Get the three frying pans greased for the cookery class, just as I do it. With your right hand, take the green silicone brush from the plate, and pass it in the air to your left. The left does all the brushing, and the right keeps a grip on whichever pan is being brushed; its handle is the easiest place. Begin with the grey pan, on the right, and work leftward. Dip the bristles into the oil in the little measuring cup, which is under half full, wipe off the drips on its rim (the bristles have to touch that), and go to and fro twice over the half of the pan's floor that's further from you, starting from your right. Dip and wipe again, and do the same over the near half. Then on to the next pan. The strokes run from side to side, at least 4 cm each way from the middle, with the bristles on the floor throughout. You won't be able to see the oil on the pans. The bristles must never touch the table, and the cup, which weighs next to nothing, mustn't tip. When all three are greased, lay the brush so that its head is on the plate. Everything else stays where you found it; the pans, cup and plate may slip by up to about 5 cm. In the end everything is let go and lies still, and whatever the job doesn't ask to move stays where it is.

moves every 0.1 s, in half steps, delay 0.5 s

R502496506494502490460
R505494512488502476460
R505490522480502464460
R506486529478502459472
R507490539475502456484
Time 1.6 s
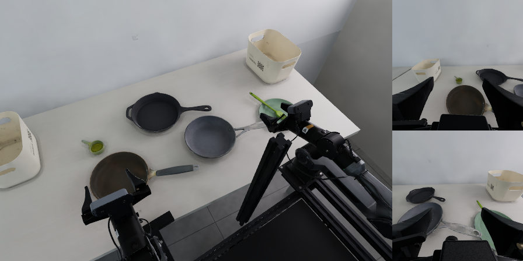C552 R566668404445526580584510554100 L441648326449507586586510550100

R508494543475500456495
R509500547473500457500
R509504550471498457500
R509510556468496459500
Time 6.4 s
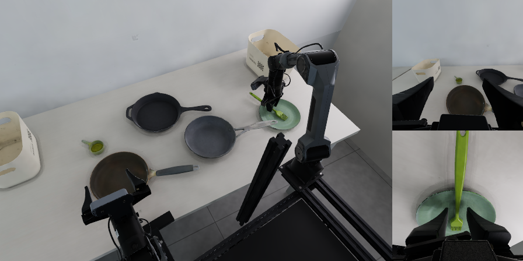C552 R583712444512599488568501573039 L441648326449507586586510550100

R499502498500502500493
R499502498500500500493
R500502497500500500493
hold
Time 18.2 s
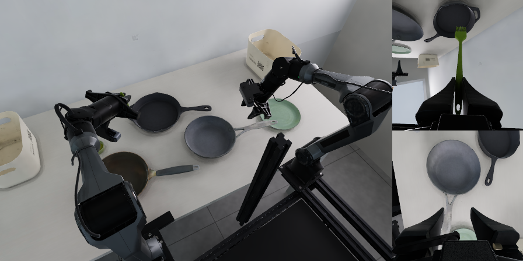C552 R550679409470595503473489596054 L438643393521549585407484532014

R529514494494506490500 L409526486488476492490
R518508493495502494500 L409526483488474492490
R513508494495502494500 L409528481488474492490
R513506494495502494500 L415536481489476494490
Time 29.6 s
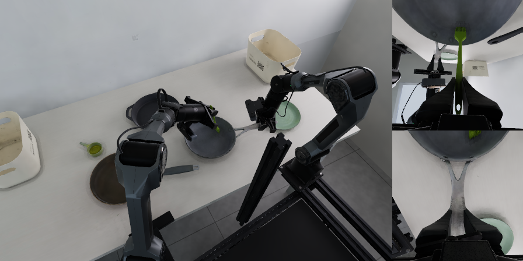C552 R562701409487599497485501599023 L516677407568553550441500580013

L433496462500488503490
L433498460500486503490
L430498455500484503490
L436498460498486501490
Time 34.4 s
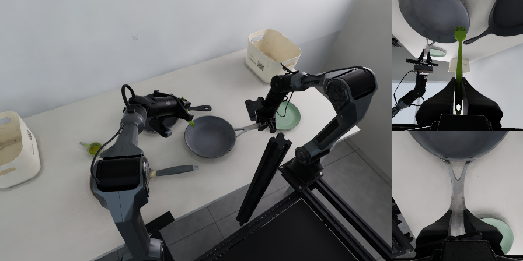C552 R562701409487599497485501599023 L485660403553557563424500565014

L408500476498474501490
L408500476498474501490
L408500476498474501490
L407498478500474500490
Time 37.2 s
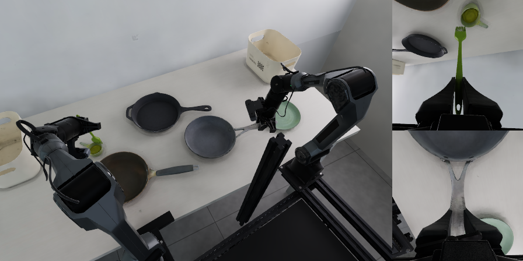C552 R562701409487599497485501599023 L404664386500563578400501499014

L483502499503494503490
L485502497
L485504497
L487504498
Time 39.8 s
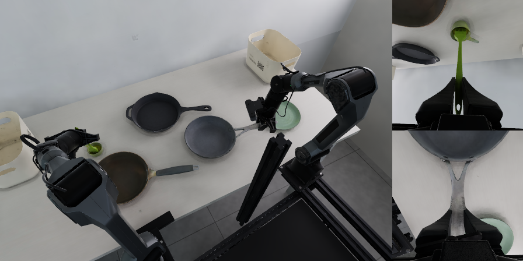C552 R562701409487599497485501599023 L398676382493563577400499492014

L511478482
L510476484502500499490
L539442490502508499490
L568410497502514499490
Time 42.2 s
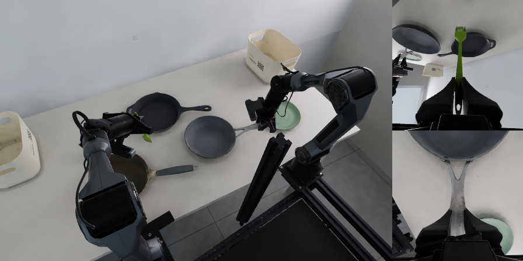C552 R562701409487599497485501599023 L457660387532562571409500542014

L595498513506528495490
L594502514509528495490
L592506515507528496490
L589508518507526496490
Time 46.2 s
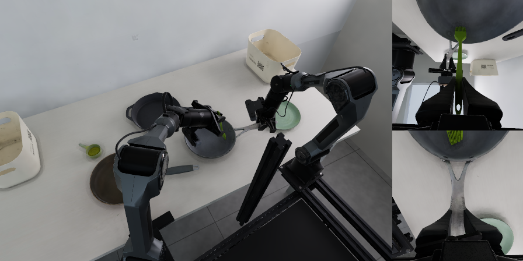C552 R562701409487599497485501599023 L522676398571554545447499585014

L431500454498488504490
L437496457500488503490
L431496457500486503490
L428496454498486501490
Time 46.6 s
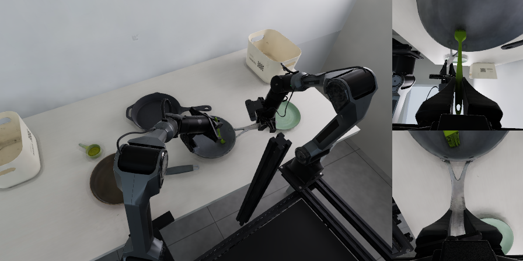C552 R562701409487599497485501599023 L516680394569556546444501583014

L437498457497486503490
L485496489500498500490
L533494517502510499490
L556496528503514497490
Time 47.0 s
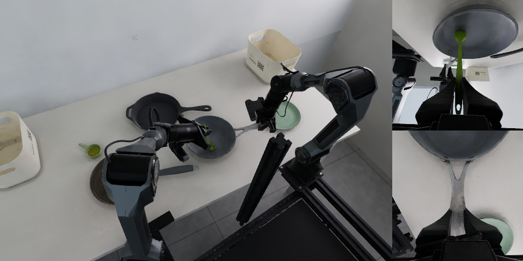C552 R562701409487599497485501599023 L507680388565557550439501579014

L568500536503516497490
L571502539500516497490
L565500539499512496490
L568500539499512496490
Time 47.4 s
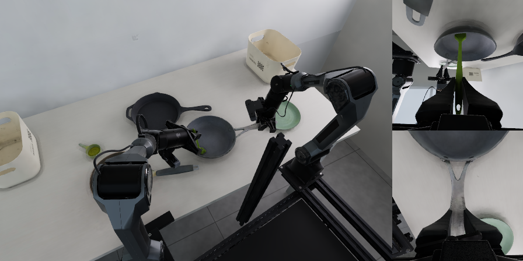C552 R562701409487599497485501599023 L502679387563557553436499577014

L570502538502512496490
L564504534502510496490
L514506504498502501490
L466506476494494502490
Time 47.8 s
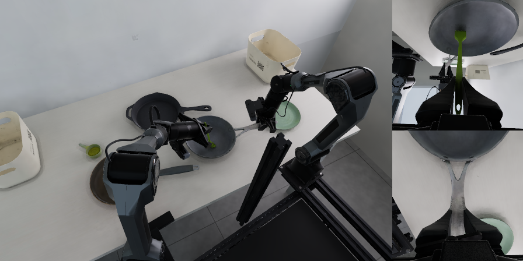C552 R562701409487599497485501599023 L514679394568555548443499582014

L445506463493490504490
L430502455495488504490
L424498452498488504490
L427498452498488504490
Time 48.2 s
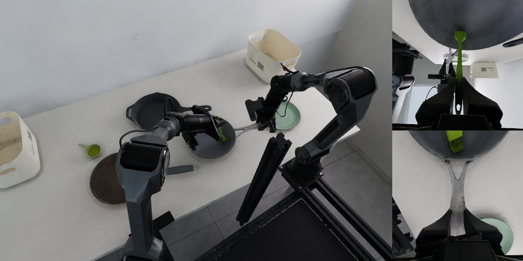C552 R562701409487599497485501599023 L522680398571554545447499585014

L427496452498486504490
L426496451497484503490
L430496452498486501490
L480496483500496500490
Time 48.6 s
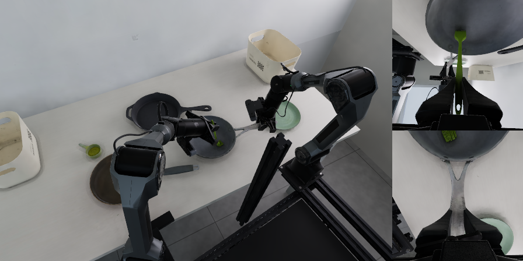C552 R562701409487599497485501599023 L513680392568556547442501582014

L530496514502508499490
L556496528503514497490
L568498539502514496490
L571500542502514496490
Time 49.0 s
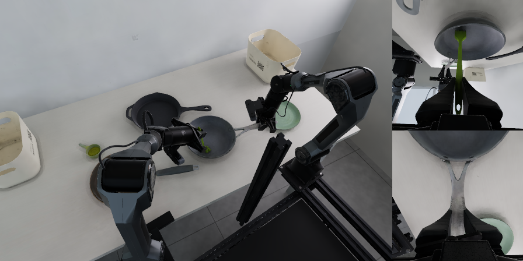C552 R562701409487599497485501599023 L501680385562558552435501576014

L567500540499512496490
L567502540500510494490
L568502542502510496490
L563504536503510497490
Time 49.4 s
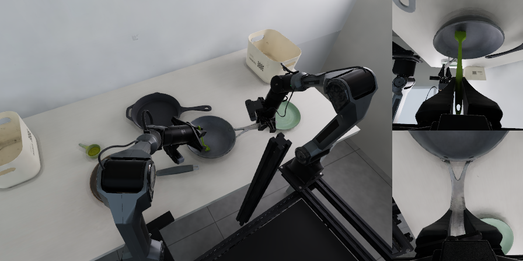C552 R562701409487599497485501599023 L507679389565557550440498580014

L534496518
L505490503497500500490
L479468494496494501490
L464444492496492501490
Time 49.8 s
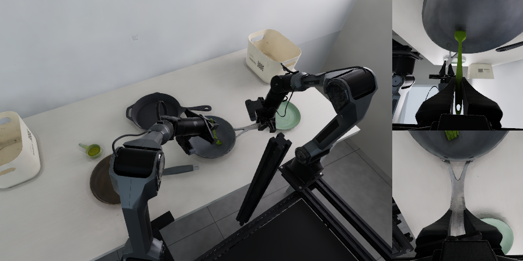C552 R562701409487599497485501599023 L520679397571554546446498584014

L452424491498490501490
L434428491498488501490
L423440487497486503490
L417452487497484503490
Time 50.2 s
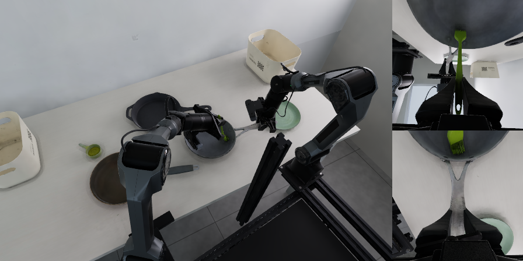C552 R562701409487599497485501599023 L522679398571554545447499585014

R500500500500500500537 L413464482497482503490
R500500500500500500537 L412472478496482501490
R500500500500500500530 L414476477496482501490
R501472502501500502510 L412480478496480501490
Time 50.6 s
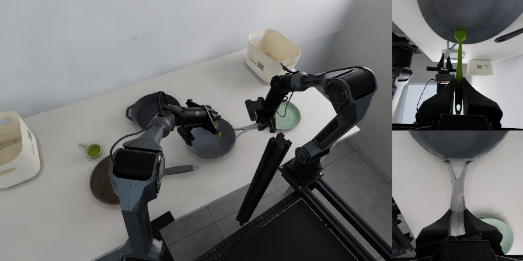C552 R562701409487599497485501599023 L512667398567555550440499580014

R501444504 L411482479494478502490
R504420507 L411486479494478502490
R484424524500500506500 L409492481493476504490
R466438537499500508500 L408496482494476505490
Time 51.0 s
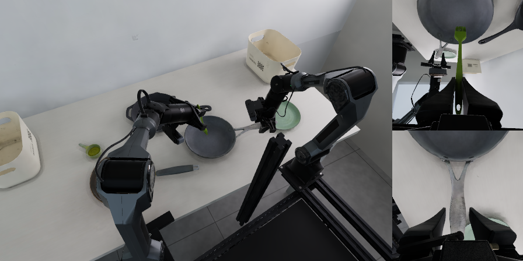C552 R562701409486599497486501599058 L500662397561556556433499574014

R451448547501502510500 L409498483491474505490
R440470549498502513488 L408498482493474504490
R433486548498502513488 L406500480494474502490
R429496546497502515493 L408500479497476503490
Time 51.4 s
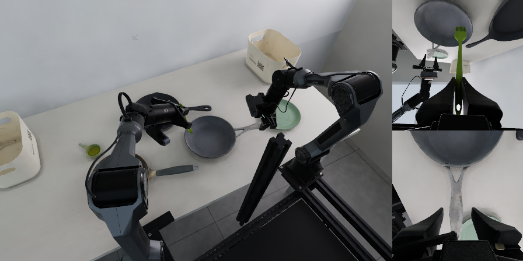C552 R560692410484599497485500599058 L485660395553558562424500565014

R424500547499502514500 L409500478497476500490
R421502550500502516500 L409500478497476500490
R420502551502504514500 L412500478497476500490
R420504548502504514500 L412498478498476501490
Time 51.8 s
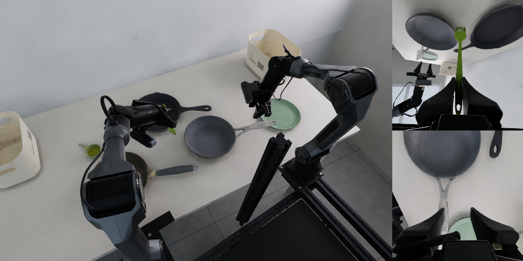C552 R551687419478598498486499599047 L470659394542561567415500553014

R420506548500504516500 L411500476498476501490
R421508547500504516500 L412500478497476500490
R420512545500504516500 L412500478497476500490
R417514542502504514500 L411500479499476498490
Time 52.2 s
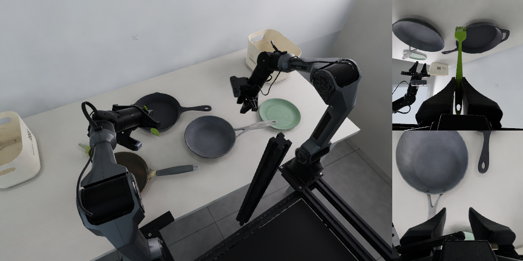C552 R539688425471596496487500599047 L455660392532561572409500541014

R416514541502504514500 L411500482500476500490
R425512536500504513500 L409504483497476500490
R435510532500504513500 L410506485497476500490
R443510528499504511500 L409508486497476500490
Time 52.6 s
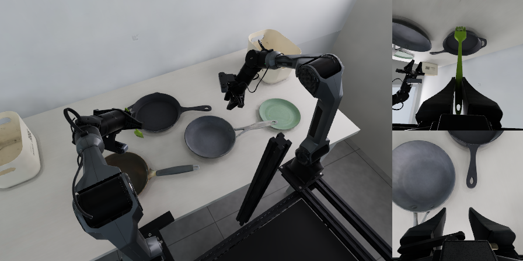C552 R527692432465593495489501599047 L441660390522561576404500528014

R462502520502504509500 L406512486497476500490
R479496513502502506500 L406514486497478500490
R491490508 L413514485497480500490
R492490507 L434512488497484500490
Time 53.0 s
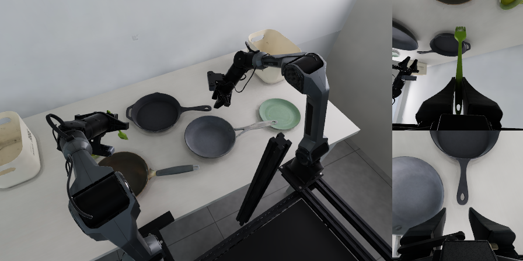C552 R515696437459591495491501600047 L426659387512561578401499516014

R492490507 L446512489498486501490
R495490507 L452514491498488501490
R497492505 L454516490498488501490
R497494503 L457512493498490501490
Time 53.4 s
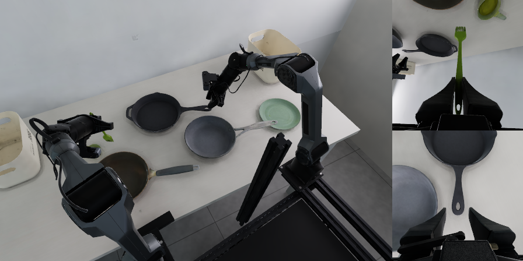C552 R511698439456590495492502600047 L411661386503562578400500504014

R497494503 L462508493500490503490
R498496501 L469506495501492502490
L471506494501492502490
L472506495501494502490
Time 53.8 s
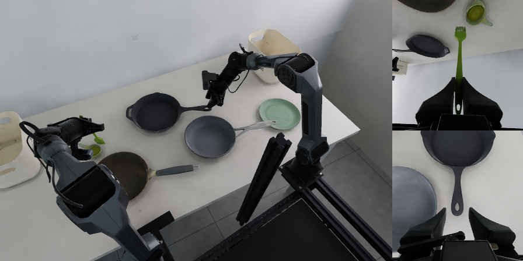C552 R511697439456590496492501600047 L406664385500563578400501499014

L471506494500492503490
L474504494500494503490
L480502496
L483500496
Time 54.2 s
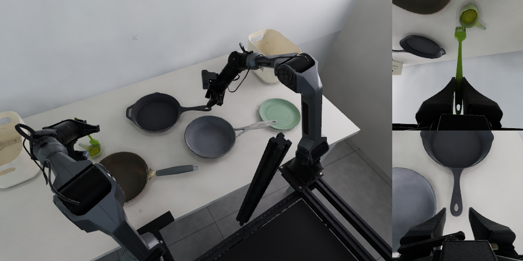C552 R510697440455589496492500600047 L402665384498563578400501497014

L487500498
L489498496
L489500496
L489500496
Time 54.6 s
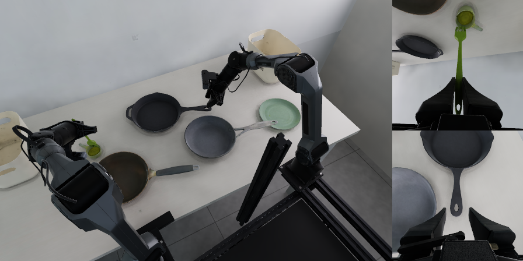C552 R510697440455589496492500600047 L400666384497563578400501495014

L492500497
L493500498
hold
hold
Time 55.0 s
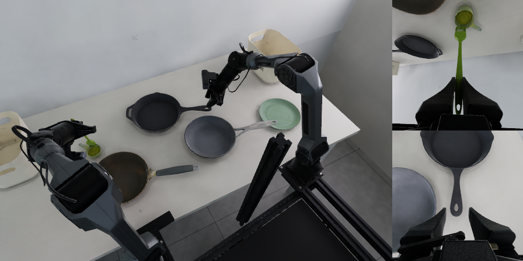C552 R510697440455589496492500600047 L399666384496563578400501495014

hold
hold
R489526499 L499522498
R476552497 L496544495500498500490
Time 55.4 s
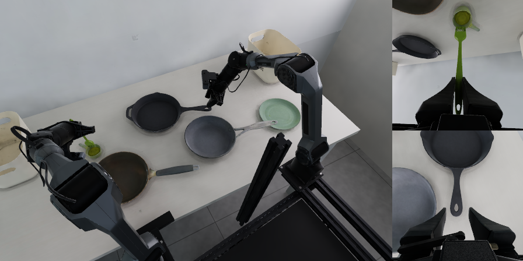C552 R510696440455589496492500600047 L398666384495563578400500493014

R470566496 L498558494
R472570495497500497500 L502562496
R480554499 L503550497
R484540500 L504536499
R489524502 L504520499
R491514505 L504510499
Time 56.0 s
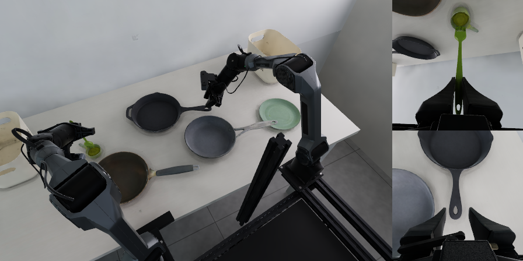C552 R507701440455589497493500600047 L397670383494562578400499493014

R494510505 L508494488
R495508504 L509480477499498498490
R497506503 L511478467
R497506503 L513474463500496497490
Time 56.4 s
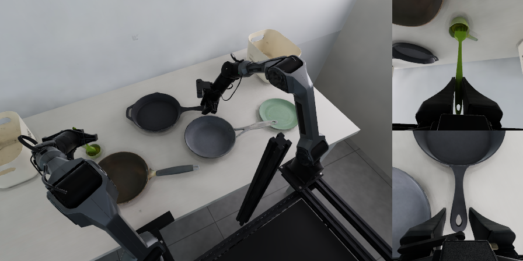C552 R505708438456590496493501600047 L397677383493562578400499492014

R498506504 L515480468
R498506504 L516484476
R498504501500500500460 L517488480
R498502501500500500460 L518488481499502496490
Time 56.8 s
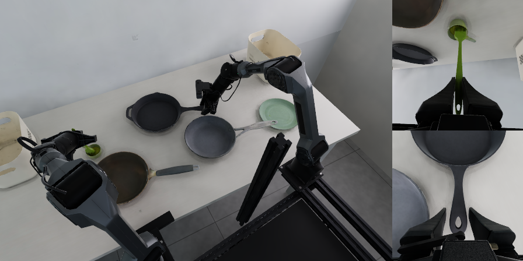C552 R505708439456590496493501600047 L396675380490563577401498490014

R500500500500500500468 L518486481
R500500500500500500469 L517482480500500497490
R500500500500500500469 L529462496500504497490
L540442513500510497490
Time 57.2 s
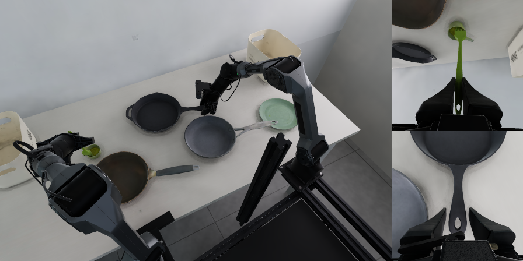C552 R504709439456590496493501600032 L396672377489562577401498488014

L548428525500514497490
L559440544500520497490
L568460557500522497490
L573478564500524497490
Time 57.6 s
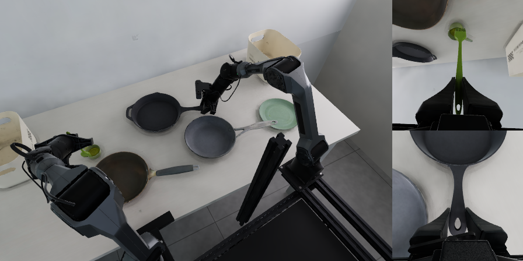C552 R504709439456590496493501600032 L396670374488563577401498486014

L575490565499526496490
L573500566499526496490
L572502565499524496490
L575504565499524496490
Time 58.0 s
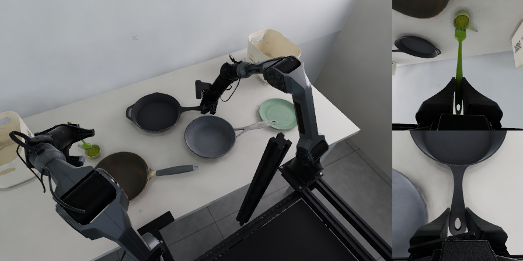C552 R504709439456590496493501600032 L403660382494562579400497495014

L576504564502524496490
L575504562502524496490
L575504562503522497490
L576502564505522496490
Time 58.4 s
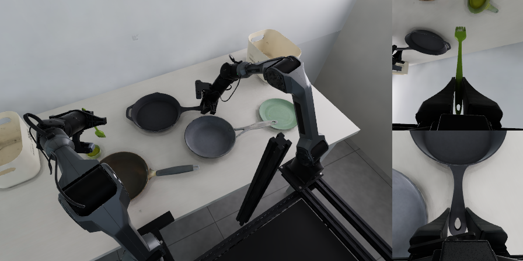C552 R504709439456590496493501600032 L413659394505561579400497508014

L576500564507522496490
L575506562506522498490
L573512564506520498490
L572514562506518498490
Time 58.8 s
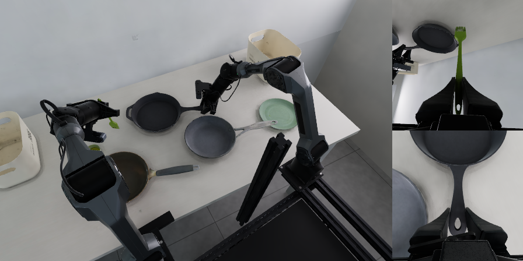C552 R504709439456590496493501600032 L424660404514560579402498519014

L569518562506516498490
L566518562507516499490
L565518560506514500490
L568518560507514502490
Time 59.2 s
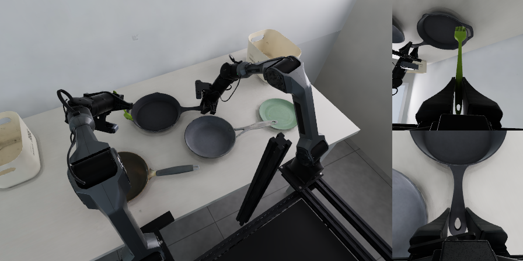C552 R504709439456590496493501600032 L433661413523558579404498529014

L565516557507512502490
L559514553507512502490
L548510540506510500490
L539508533506508500490
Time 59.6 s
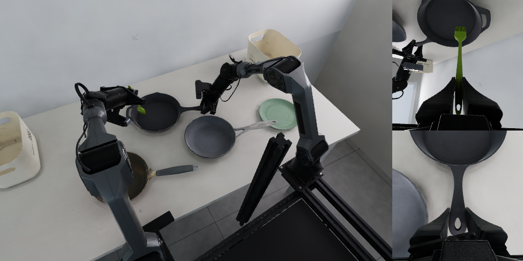C552 R504709439456590496493501600032 L444665423530555578407498537014

L533506527504506502490
L530504522
L527502519503504500490
L524500516
